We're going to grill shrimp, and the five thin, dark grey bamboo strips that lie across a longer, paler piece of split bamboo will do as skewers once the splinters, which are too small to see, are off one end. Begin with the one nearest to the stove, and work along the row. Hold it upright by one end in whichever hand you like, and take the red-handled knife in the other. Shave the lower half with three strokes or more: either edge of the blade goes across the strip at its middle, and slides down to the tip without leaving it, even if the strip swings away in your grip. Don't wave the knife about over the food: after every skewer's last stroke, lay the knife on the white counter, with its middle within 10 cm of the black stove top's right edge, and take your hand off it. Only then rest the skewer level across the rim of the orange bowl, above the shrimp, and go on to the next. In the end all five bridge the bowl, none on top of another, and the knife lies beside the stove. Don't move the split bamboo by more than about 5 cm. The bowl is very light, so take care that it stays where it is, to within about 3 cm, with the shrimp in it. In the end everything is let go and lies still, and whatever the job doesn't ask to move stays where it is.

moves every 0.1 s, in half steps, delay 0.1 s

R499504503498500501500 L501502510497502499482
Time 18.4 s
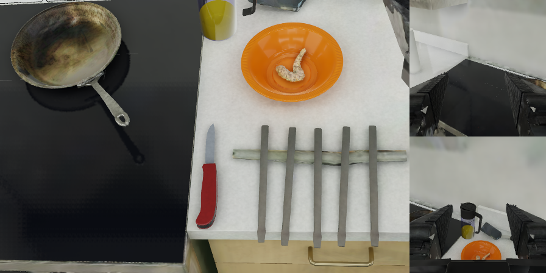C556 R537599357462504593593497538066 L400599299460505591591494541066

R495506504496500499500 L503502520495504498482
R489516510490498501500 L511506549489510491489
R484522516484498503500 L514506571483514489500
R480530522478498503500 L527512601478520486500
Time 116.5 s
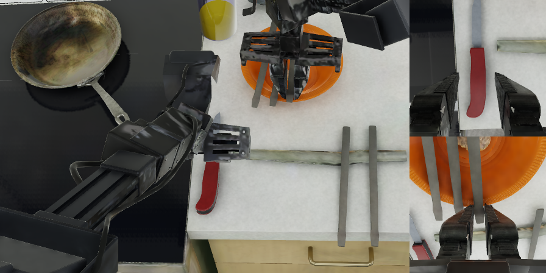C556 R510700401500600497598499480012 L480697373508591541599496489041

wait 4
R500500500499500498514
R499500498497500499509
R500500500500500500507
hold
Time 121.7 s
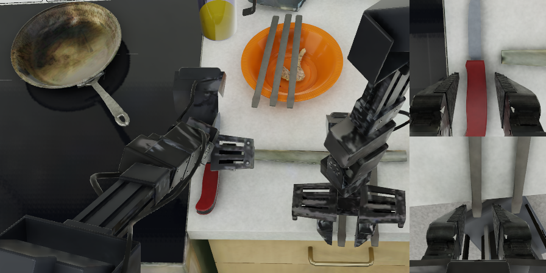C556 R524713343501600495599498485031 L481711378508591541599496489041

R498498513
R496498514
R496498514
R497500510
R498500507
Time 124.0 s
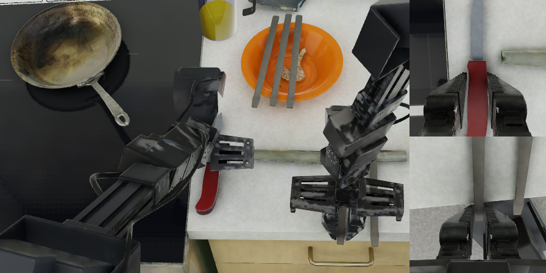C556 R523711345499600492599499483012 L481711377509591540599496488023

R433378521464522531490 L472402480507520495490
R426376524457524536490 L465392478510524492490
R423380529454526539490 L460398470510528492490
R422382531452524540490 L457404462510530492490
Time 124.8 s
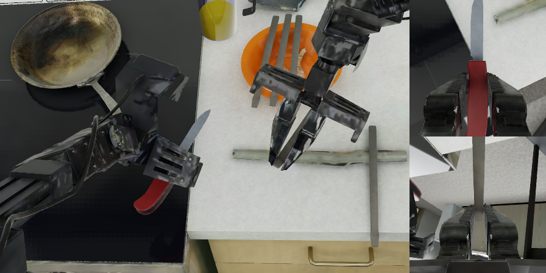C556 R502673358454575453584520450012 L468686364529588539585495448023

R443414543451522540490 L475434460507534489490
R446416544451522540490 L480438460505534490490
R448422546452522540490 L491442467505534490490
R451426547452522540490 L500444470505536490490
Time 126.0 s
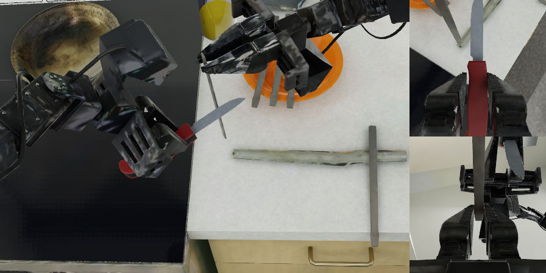C556 R481646378410493456544503410012 L475666361553581524547495412023

R491490486496498506490 L510500499
R494492487 L509500497
R494492487 L509500497
R493494486 L509500497
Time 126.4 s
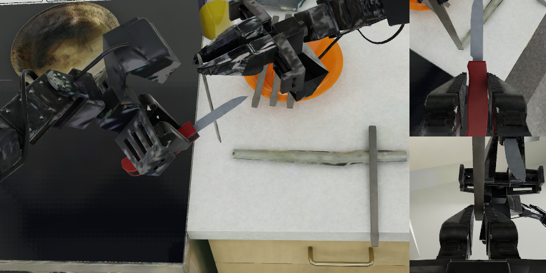C556 R481645378410491457543502410012 L475666361553581524547495412023

R494494487 L509500497
R495496491 L508500497
R496496495 L506500498
hold
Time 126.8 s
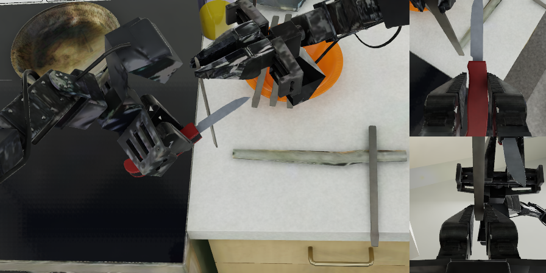C556 R480645376411490456544502410012 L476666361554581523547494412023

hold
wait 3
L491496511
L483494525
L478496533
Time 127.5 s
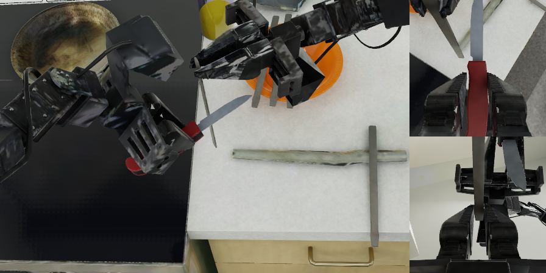C556 R480645376411489456544502410012 L476666362555581523546494412023

L472498535
L473510526
L478518516
L482542510
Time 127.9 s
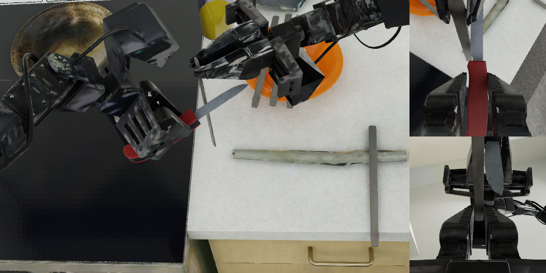C556 R480645376411489456544502410012 L475666366555581522546493411023

L482560510
L481572511
L481576511
L481578511
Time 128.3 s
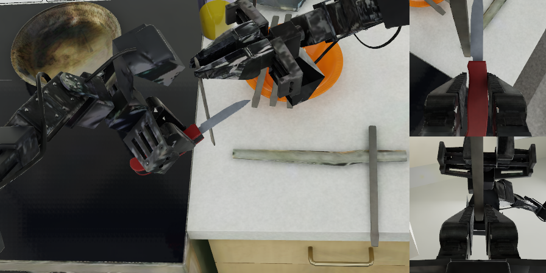C556 R480645376411489456544502410012 L475677367555581522545493411023

L481576513
L481574511
L482570510
L482564510
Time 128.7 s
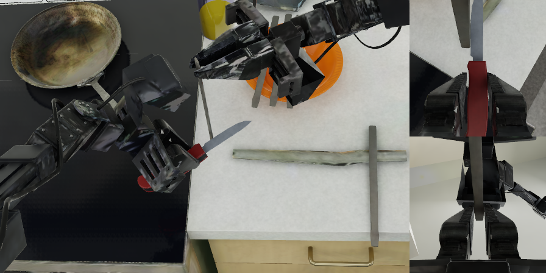C556 R480645376411490456544502410012 L474691368555581522546493411023

L482562510
L496538482
L509518452
L508458457
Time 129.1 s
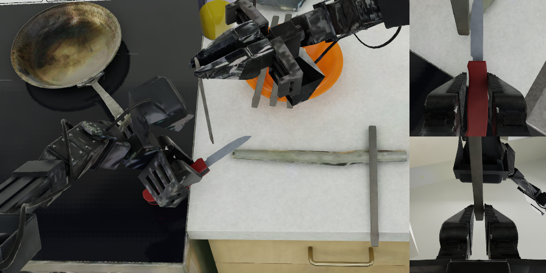C556 R480645376411489456544502410012 L474701366555581523547493412023

L507392478
L504342499
L499326503
L493342509
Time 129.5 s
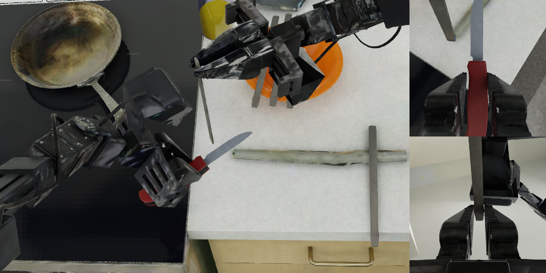C556 R480645376411489456544502410012 L475683363555581523548493413023

L489362512
L484410527
L480446539506502500490
L481482530
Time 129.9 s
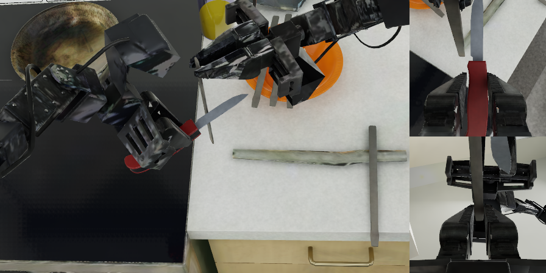C556 R480645376411490456544502410012 L475668365555581522546492412023

L481508517
L479540512
L477560512
L477574514
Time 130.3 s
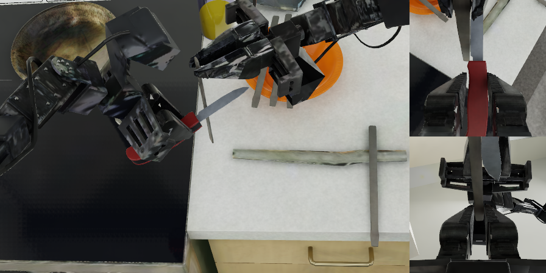C556 R480645376411490456544502410012 L475670367556580522545493411023

L477574514
L478574516
L477576514
L479574514
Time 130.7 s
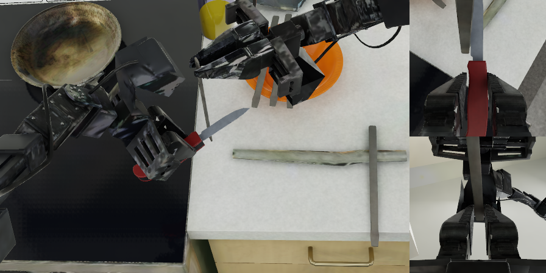C556 R480645376411490456544502410012 L474684368556580522545493411023

L481570513
L481564513
L481562513
L498536477
